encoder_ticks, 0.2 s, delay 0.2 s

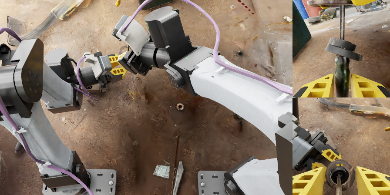R joints 35 87 51 1 -19 -17, 325 76 170, 46 70 -55, 86 -51 6, 37. L joints 9 116 27 66 74 34, 332 100 83, 40 -91 -10, -91 -37 -21, 17. Camera -5 -12 683, 36 6 -93, 2 -100 -6
2443,3039,2630,2059,1836,1856,37,2150,3368,2358,2802,2891,2435,17

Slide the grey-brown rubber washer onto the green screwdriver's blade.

2444,3044,2619,2060,1843,1855,32,2150,3368,2358,2802,2891,2435,0
